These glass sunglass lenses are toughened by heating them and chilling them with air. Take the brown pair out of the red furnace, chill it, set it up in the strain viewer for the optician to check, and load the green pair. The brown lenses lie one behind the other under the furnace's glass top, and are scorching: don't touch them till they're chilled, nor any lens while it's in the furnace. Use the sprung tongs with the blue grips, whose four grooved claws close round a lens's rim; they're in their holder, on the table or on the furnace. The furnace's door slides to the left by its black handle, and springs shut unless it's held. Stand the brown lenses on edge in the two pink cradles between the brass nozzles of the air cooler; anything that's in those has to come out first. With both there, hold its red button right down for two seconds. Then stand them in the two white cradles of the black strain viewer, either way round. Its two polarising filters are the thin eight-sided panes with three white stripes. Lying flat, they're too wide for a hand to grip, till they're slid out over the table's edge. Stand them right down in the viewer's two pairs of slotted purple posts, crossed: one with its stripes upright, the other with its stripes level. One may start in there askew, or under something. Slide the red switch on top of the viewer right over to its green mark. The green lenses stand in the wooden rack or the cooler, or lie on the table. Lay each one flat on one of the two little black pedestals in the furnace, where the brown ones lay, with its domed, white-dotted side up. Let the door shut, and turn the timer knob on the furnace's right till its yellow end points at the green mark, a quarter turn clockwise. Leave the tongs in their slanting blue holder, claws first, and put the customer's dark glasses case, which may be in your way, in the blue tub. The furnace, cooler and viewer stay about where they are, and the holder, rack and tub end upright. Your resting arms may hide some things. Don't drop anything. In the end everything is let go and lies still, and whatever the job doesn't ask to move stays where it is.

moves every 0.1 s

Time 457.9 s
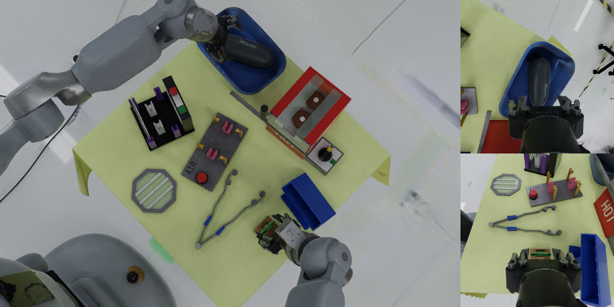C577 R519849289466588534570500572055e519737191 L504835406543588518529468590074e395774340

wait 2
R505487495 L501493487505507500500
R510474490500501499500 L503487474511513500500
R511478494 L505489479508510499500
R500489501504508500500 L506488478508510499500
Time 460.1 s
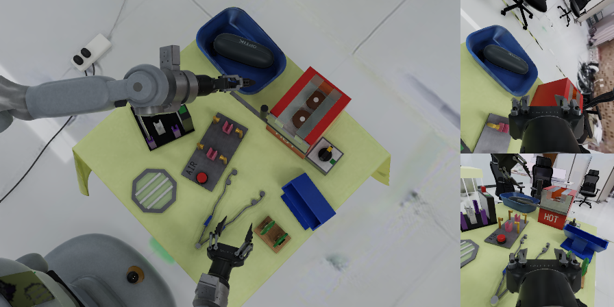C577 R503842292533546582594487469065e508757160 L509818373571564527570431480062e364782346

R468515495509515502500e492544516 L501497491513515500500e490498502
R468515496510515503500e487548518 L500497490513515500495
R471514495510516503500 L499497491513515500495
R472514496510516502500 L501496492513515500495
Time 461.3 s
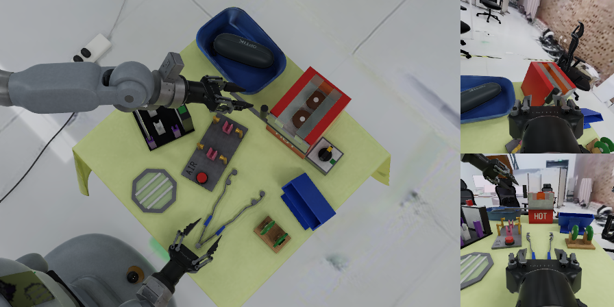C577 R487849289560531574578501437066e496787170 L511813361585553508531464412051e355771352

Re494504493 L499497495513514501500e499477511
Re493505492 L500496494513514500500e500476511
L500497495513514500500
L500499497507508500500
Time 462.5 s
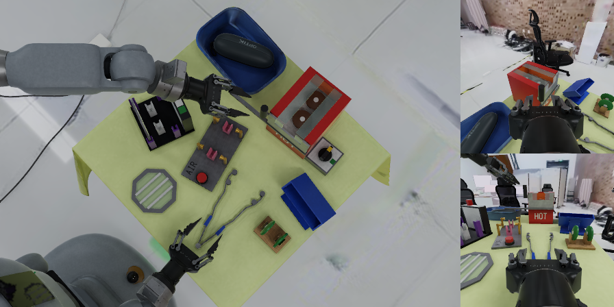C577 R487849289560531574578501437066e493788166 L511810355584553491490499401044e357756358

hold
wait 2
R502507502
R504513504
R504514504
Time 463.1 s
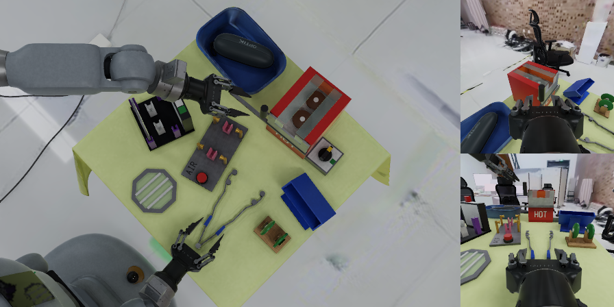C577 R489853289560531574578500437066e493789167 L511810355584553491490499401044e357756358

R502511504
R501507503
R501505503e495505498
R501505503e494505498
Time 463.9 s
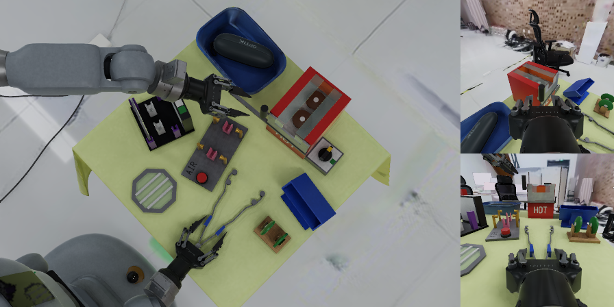C577 R490858291560531574578499437064e490792168 L511810355584553491490499401044e357756358

R499500502501500500486
R499499501501500501477
R498499501501500501484
R499500501501500501490
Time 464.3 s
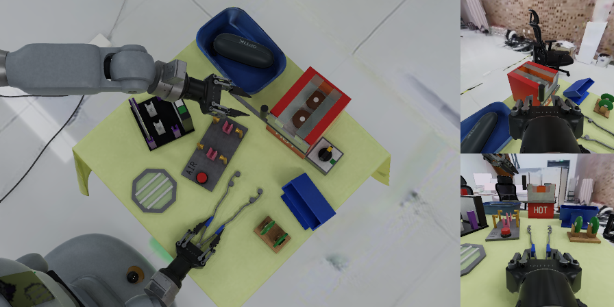C577 R490858291559530574578500438043e490792168 L511810355584553491490499401044e357756358

hold
hold
hold
R499499500500500500507
hold
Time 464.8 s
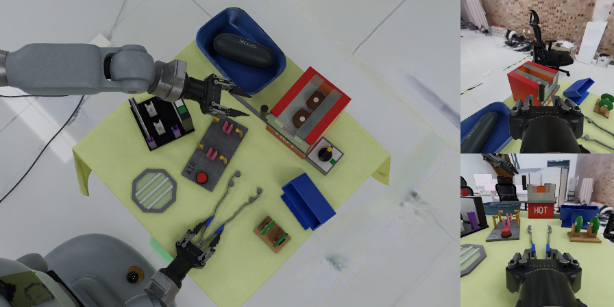C577 R490858291559530575578500438043e491792168 L511810355584553491490499401044e358756358

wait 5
R502487503 L512506499
R504474505501501500500 L524512498501501500500
R512469513 L524514496
R517473520501502500500 L517511501
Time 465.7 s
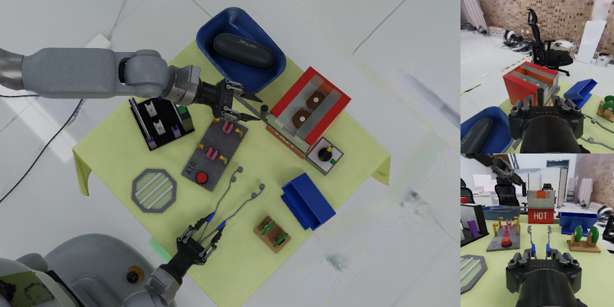C577 R493850294560531574578500437043e493790169 L518814354584553490489500401044e365758357

R520474523501503500500 L515510502
R518474524e502501507 L509506500500500501469
R518474524e502501507 L502503500499500501469
R520475524501502500500 L500501502500500500478
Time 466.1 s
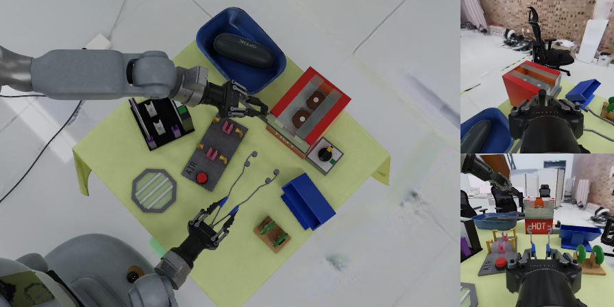C577 R501841303562531572576500435043e495789172 L521816354584553490489500401019e368759357

R511484515 L500500501500500500493
R511482516 L493500507500500500494e494492503
R514482518 L486500513500500500494e488491504
R520472525 L480500518500500500504
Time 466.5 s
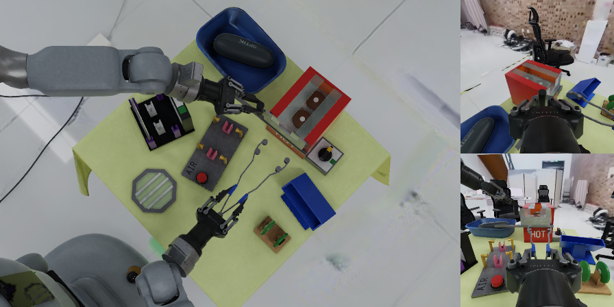C577 R506834310563531571575500434043e497788175 L518816357584553490489499401019e366757358

R511483516 L488500512
R504492507e498503502 L484500515
R498501501e496504499 L477500521
L482500517
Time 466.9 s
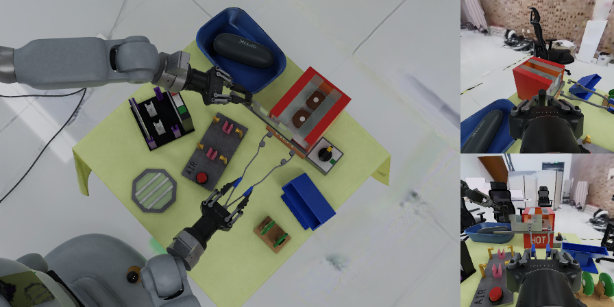C577 R508831312563530572575500434043e497788176 L511816363584553490489499401019e360756358

L485500515
L484500516
L481500518
L489500511
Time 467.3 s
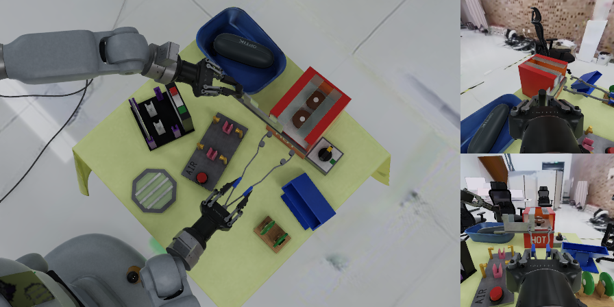C577 R508831312563530572575500434043e497788176 L506816367584553490488499401019e355754359

L491500510
L490500510
L489500511
L491500510
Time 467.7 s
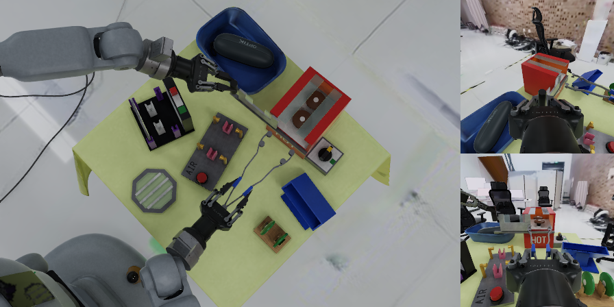C577 R508831313563530572575500434043e497788176 L503816370584553490489499401019e353754359

L493500508
L493500508
L493500509
L492500509
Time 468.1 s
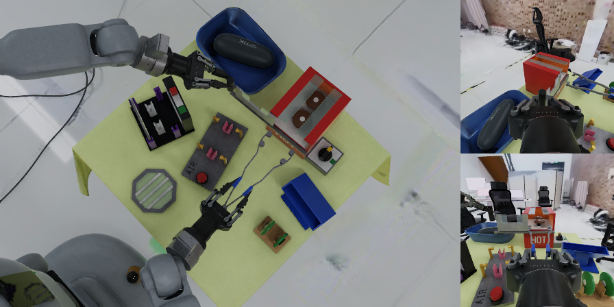C577 R508831313563530572575500434043e497788177 L501816372584553490488499401019e351753359

L494500507
L496500505
L498500504
L498500504
L499500503
L499500503
L499500503
L499500503
L499500503
L499500503
L499500502
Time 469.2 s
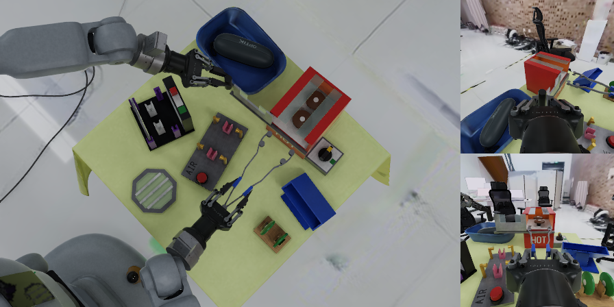C577 R508831313563530572575500434043e497788177 L499816373584553490488499401019e350753359

L499500502
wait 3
R511500511
R521501522
R519499516
R517500515
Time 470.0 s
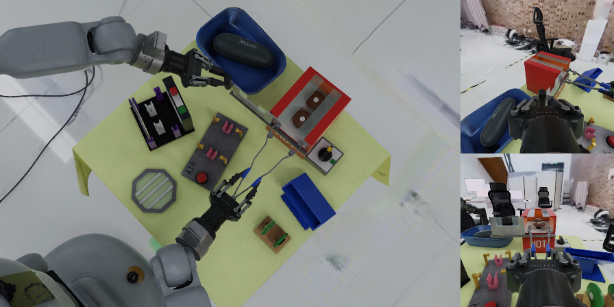C577 R514831319563530572575501434043e498788181 L499816373584553490488499401019e350753359

R516502518
R519498519
R512499510e497504506
R509500508e497505504
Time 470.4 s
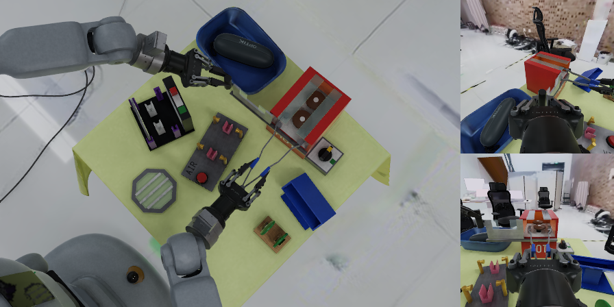C577 R519831325563529572575501434043e498789185 L499816373584553490488499401019e350753359

R508502509
R509501509
R508500508
R507501506
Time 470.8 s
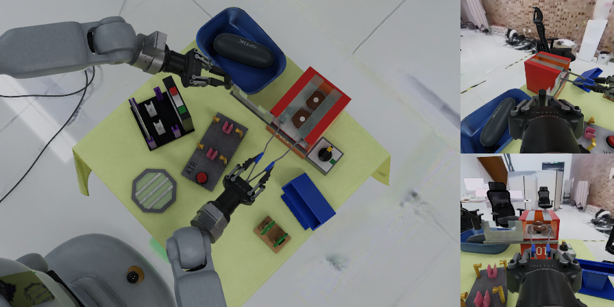C577 R522831328563530572575501434043e498790187 L499816373584553490488499401019e350753359

R506501505
R506500505
R506500506
R505500505
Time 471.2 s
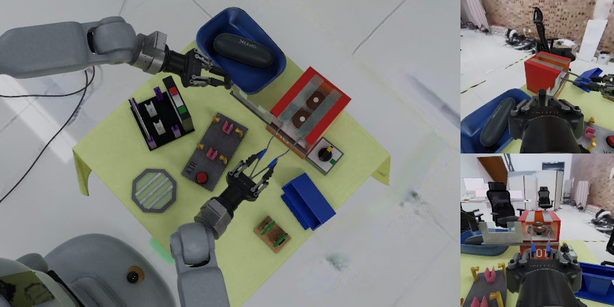C577 R524831330563530572575501434043e498790189 L499816373584553490488499401019e350753359

R503500502
hold
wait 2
R500501501500500500490
R501501501
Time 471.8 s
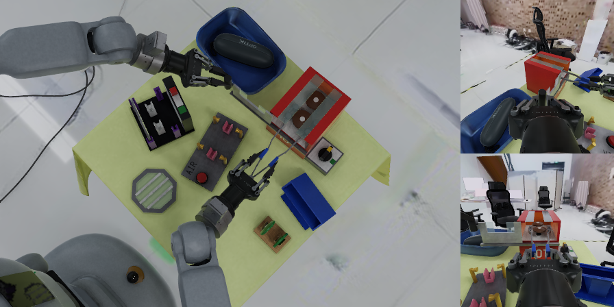C577 R524831331563530572575501434040e498790189 L499816373584553490488499401019e350753359

R501501501500500499492
R501500500500500499495
R500500500500500500493
R500500500500500500494
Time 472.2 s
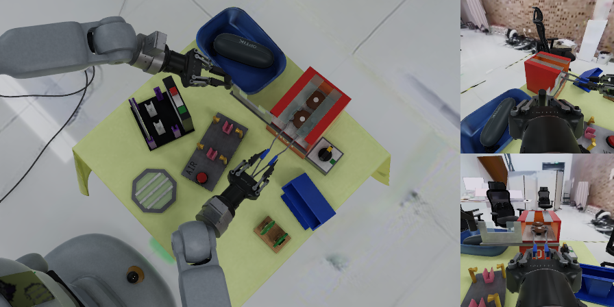C577 R525831331563529572575500434036e498790190 L499816373584553490488499401019e350753359

R500500500500500500490
hold
hold
hold
hold
R500500500
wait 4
R494494492
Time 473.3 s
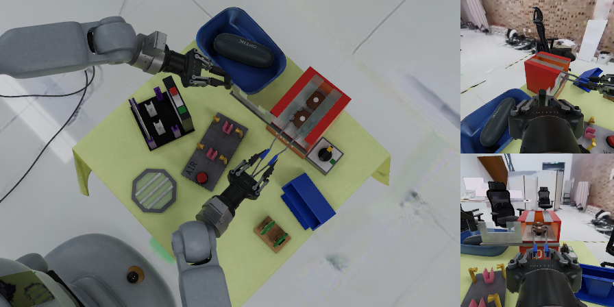C577 R524831331563529572575500434035e498790189 L499816373584553490488499401019e350753359

R487488485
R480492477
R476498473
R474502471
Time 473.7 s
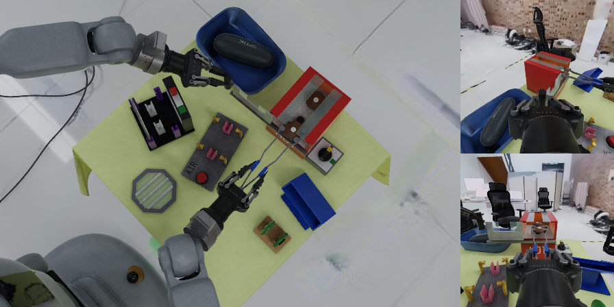C577 R517828322563529572575500434035e498789183 L499816373584553490488499401019e350753359

R482500481e492504483
R481497482501502504490e491506486
R478495478500504508490
R481496484500502507490
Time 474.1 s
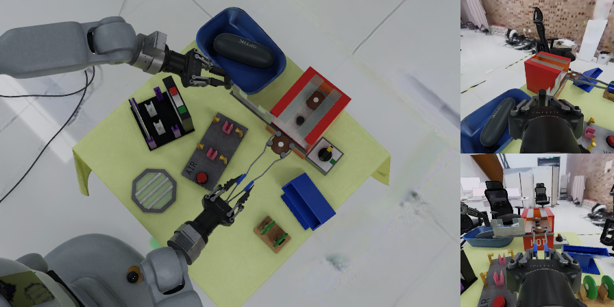C577 R508827314563533570573505432035e495791178 L499816373584553490488499401019e350753359

R490491496500504510490
R496489502500508515490
R494482510502508516490
R495483511502508516490e489515519
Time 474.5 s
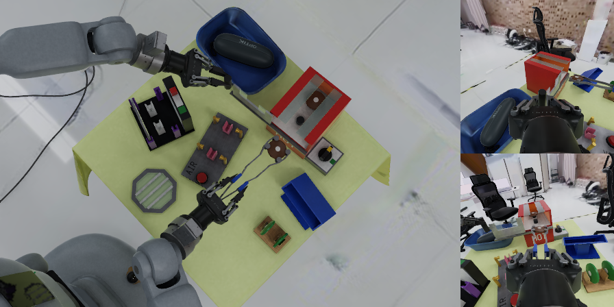C577 R506824315561547563563519424035e493794182 L499816373584553490488499401019e350753359

R497483510501508517490e488516521
R496484509501508518490
R498483509502509517490
R498483510502509516490
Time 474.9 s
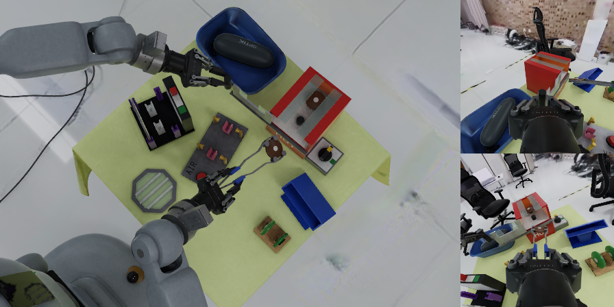C577 R504820318554562556546534418035e490798191 L499816373584553490488499401019e350753359

R498484510501509516490
R498484510501509517490
R499484511502509517490
R500485510502509517490
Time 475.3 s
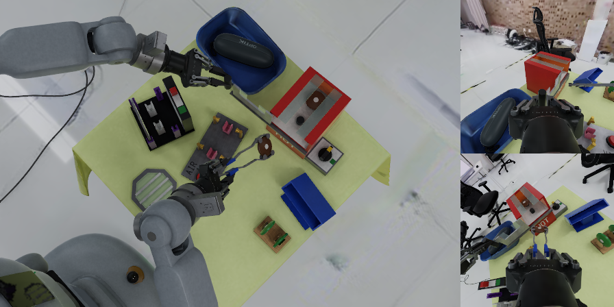C577 R500815322542575551524545414035e493794202 L499816373584553490488499401019e350753359

R506483507500509514490e550440515
R505484507500509514490e535451514
R504485509500509515490
R502487510500509516490
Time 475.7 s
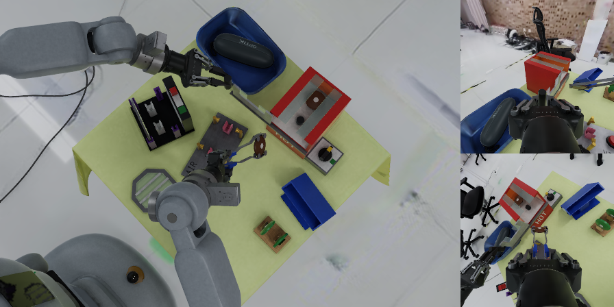C577 R500810324528584546503547412035e506777208 L499816373584553490488499401019e350753359

R499489512501509517490e508482513
R499489514501509516490e506484513
R498492516500510516490
R495494519501510517490
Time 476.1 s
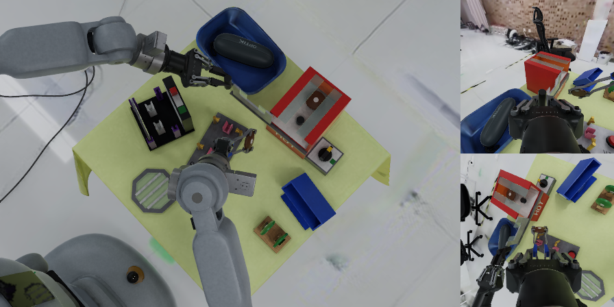C577 R497807330513589544480546413035e508773214 L499816373584553490488499401019e350753359

R492499522501509517490e499494517
R493503522500507515490e499492516
R497503518500506509490
R496504515500505508490
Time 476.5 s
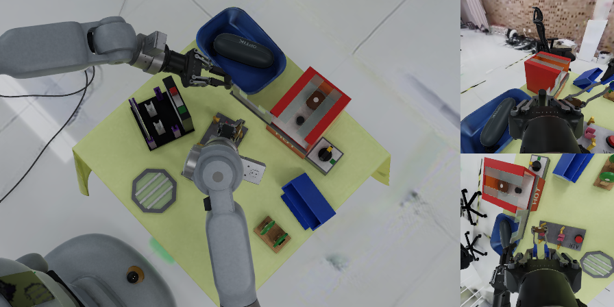C577 R494808338500590544464541416035e506772220 L499816373584553490488499401019e350753359

R495504513500503507490
R497504511500503506490
R497503508500503505490
R498502507500503504490
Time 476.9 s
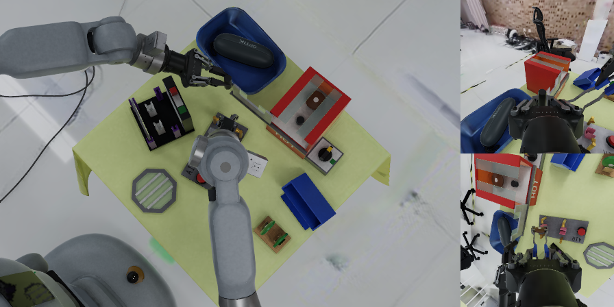C577 R492809342495590544458538417035e504773224 L499816373584553490488499401019e350753359

R498502507500502504490
R497502507501502504490
R497502507501502503490
R498502505
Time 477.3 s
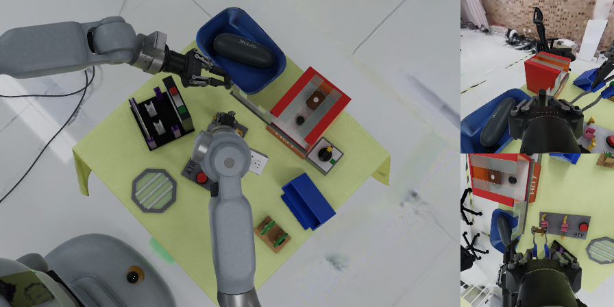C577 R491810344492589544455536419035e503774225 L499816373584553490488499401019e350753359

R499501503
R501500501
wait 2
R501506502497501503490
R502512505494501504490
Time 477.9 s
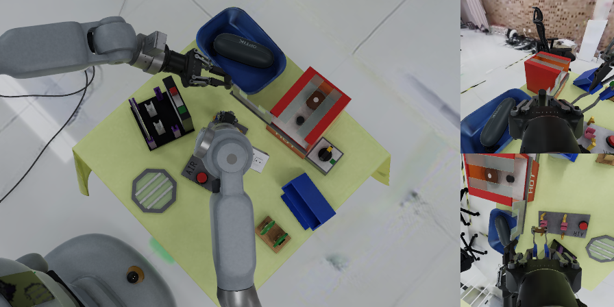C577 R491811345490590542453533418035e503774227 L499816373584553490488499401019e350753359

R503514504495500502490
R502513502
R501508500
R499507500
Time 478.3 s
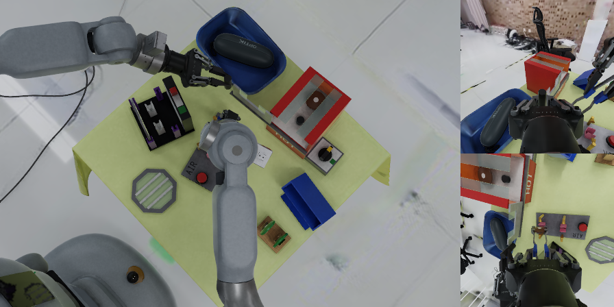C577 R492815346489591539452529417035e502774229 L499816373584553490488499401019e350753359

R499507500
R499509500
R500509500
R500509500
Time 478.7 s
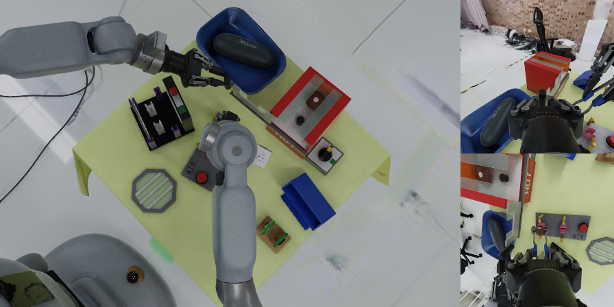C577 R492818346489591539452530417035e501775229 L499816373584553490488499401019e350753359

R500509500
R500506499
R500503499
hold
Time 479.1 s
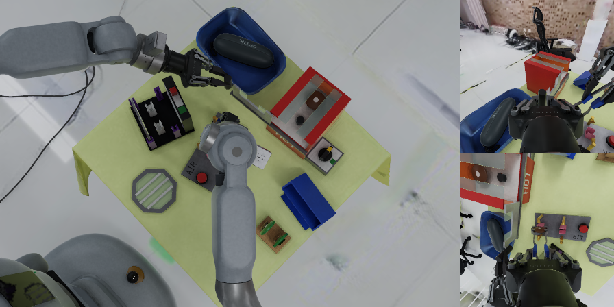C577 R491820346489591539452529417035e501776229 L499816373584553490488499401019e350753359

hold
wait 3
R500500500500500501514
R500500500500500501507
hold
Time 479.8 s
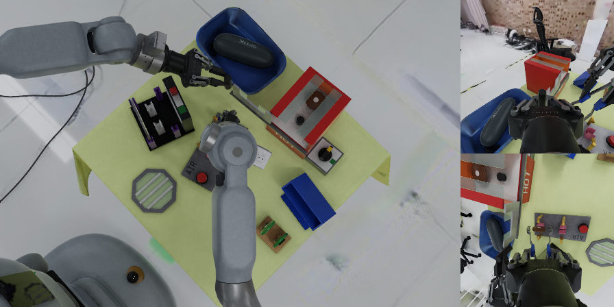C577 R491820346488591539453529417045e501776229 L499816373584553490488499401019e350753359

hold
hold
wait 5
R498483496502500498500
R495466492504500497500
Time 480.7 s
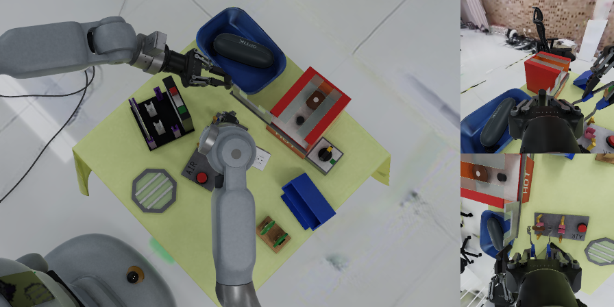C577 R491816345489591540453531417044e502775227 L499816373584553490488499401019e350753359

R500462486505499493500
R505468480504497490500
R510483474502494486500
R514494473501492482500
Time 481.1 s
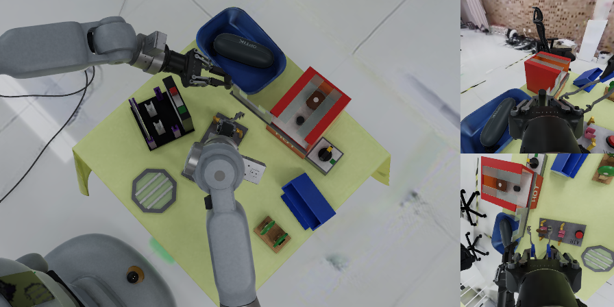C577 R494806337501590544464541417044e507771219 L499816373584553490488499401019e350753359

R513503474499491481500
R510504477499491482500e515482476
R508506481500491482500e514479478
R509508484500491482500
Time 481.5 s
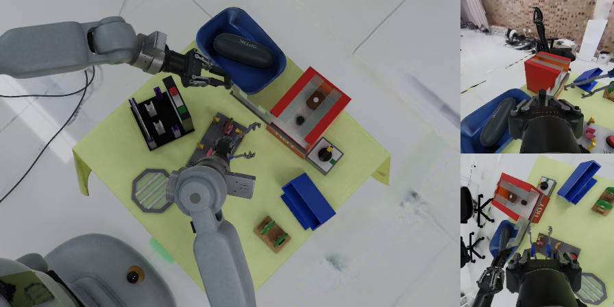C577 R499808328519587545486548413044e512765210 L499816373584553490489499401019e350753359

R505511487499490482500
R505511489499491482500e508483489
R503512490499491482500e508481491
R505511490499491482500
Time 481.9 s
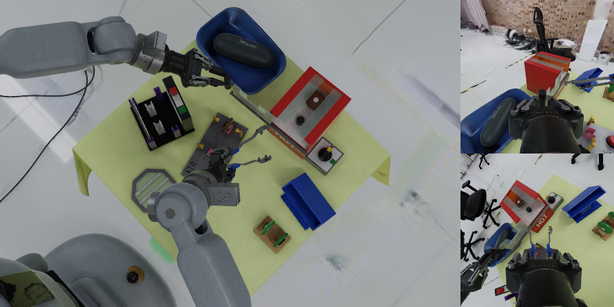C577 R502812324535580548510548413044e514760206 L499816373584553490489499401019e350753359

R503514491499491483500
R503514491500491483500
R502514491499491482500
R501515490499491483500e502493498
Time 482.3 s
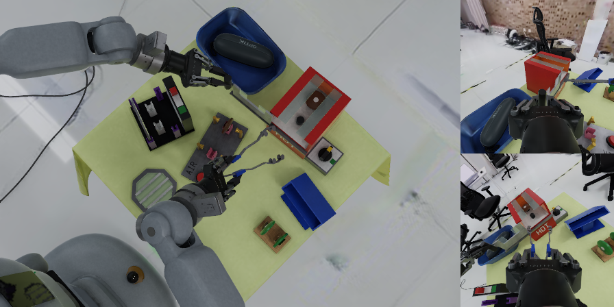C577 R504817321549569553533542415044e515759204 L499816373584553490489499401019e350753359

R501516491499491483500e502495499
R504514491499492482500
R502515491499492483500
R502516490499492484500
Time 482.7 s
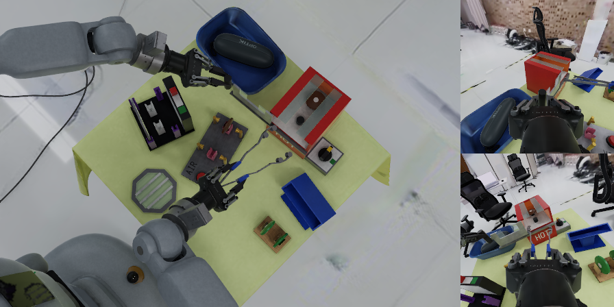C577 R506822319558555560553530421044e515759203 L499816373584553490489499401019e350753359

R502517490499492484500
R503516490499492483500
R502512493499496490500e497512493
R502511493499497492500e496514491
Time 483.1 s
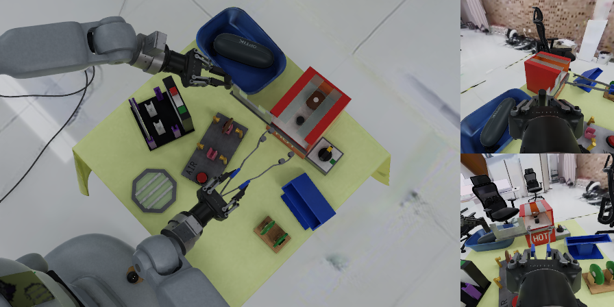C577 R506826316562544565565518426044e515761202 L499816373584553490489499401019e350753359

R503508495500495490500
R503512493499495490500
R502508495499497494500
R502506496500498495500
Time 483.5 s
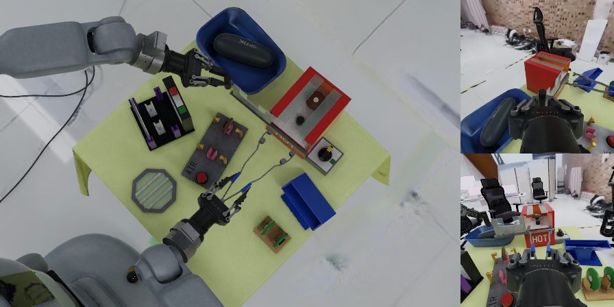C577 R507829315563536569571509430044e514764200 L499816373584553490489499401019e350753359

R502505497500497493500e496510491
R502509495499496492500e496512489
R503509494499496492500
R503506496500498494500
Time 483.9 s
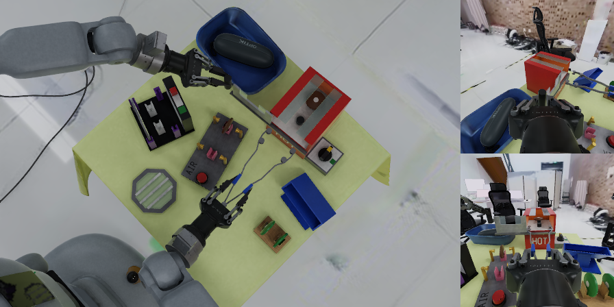C577 R508831314563529572575501434044e513767197 L499816373584553490489499401019e350753359

R501504497
hold
hold
hold
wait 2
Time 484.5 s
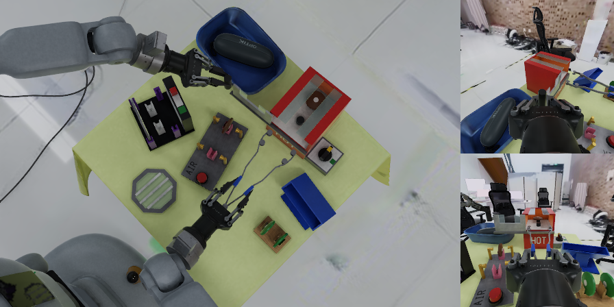C577 R508831313563529572575500434044e513767197 L499816373584553490489499401019e350753359

R507500513
R515500524500499501500
R524496530
R527496529e498503507
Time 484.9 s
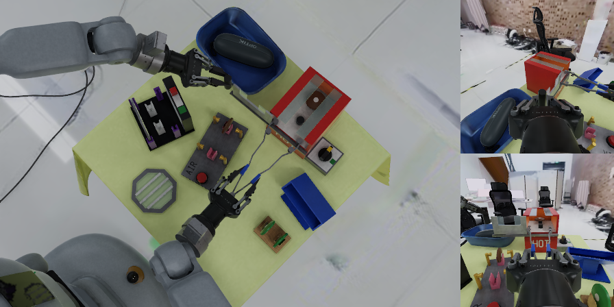C577 R514831322562529573576501435044e513766200 L499816373584553490489499401019e350753359

R518498519e497506503
R518500517
R520502523
R518498519
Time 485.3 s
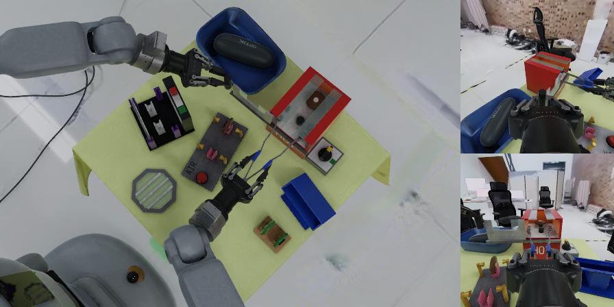C577 R521831330562529573576501435044e512767203 L499816373584553490489499401019e350753359

R518497517
R517501518
R519498519e497505507
R512498511e497506503
